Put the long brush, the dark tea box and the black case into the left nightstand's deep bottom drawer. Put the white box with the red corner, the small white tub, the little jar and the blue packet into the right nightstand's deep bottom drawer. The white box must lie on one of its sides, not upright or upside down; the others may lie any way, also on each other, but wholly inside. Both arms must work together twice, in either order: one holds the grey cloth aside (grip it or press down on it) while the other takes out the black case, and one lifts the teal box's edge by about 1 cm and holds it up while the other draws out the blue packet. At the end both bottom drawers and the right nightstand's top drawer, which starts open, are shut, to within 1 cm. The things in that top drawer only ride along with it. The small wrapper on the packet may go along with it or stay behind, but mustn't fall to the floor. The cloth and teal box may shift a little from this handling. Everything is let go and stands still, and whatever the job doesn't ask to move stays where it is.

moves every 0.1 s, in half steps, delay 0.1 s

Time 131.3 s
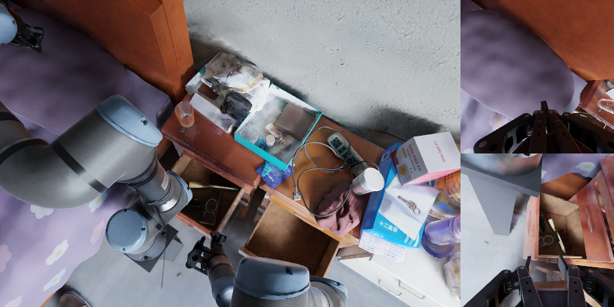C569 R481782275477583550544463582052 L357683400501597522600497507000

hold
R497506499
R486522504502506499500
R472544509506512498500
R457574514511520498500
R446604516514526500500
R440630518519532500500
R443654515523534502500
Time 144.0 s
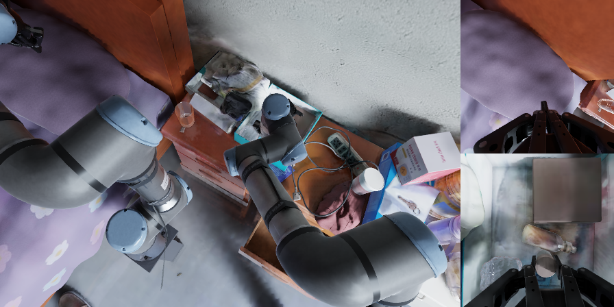C569 R536761364507599512585500447035 L357682400501597522600497507000

hold
hold
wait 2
R502492499
R502482499
R497448492
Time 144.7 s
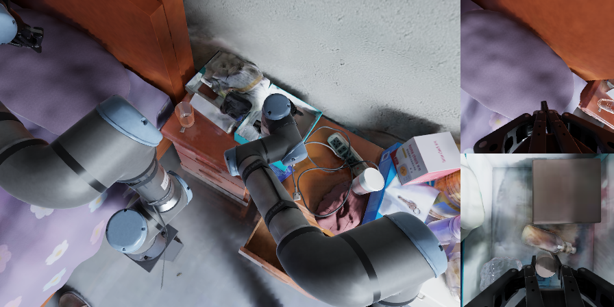C569 R536761364507599512585500447035 L357682400501597522600497507000

R495412489
R491382468
R486364449
R484366427
R483376411
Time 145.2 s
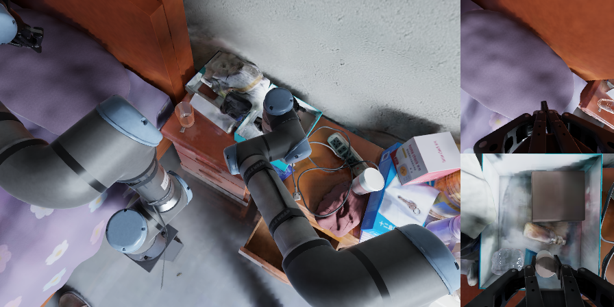C569 R536749361507599512585500447035 L357682400501597522600497507000

R485410426
R490440447
R494466468
R496482483
R497492492
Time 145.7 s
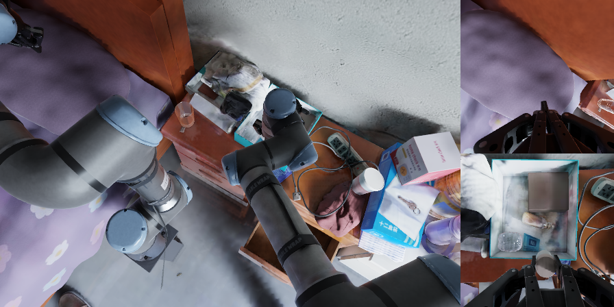C569 R534736352507599512585500447035 L357682400501597522600497507000

R498496497
R499496498
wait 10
R496506493500498500490
R483522473502490499490
R467546442502480499490
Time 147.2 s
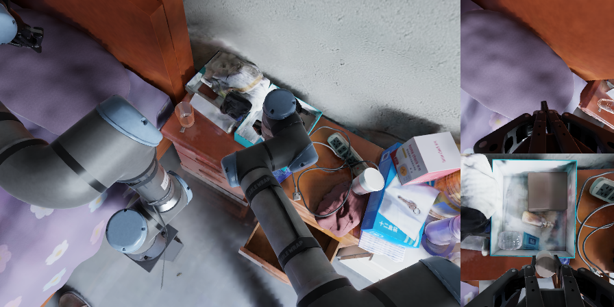C569 R533735351507599512585500447035 L357682400501597522600497507000

R451574403502466496490
R444598365504454495490
R444616329506446494490
R454624304507440493490
R468626289508436495490
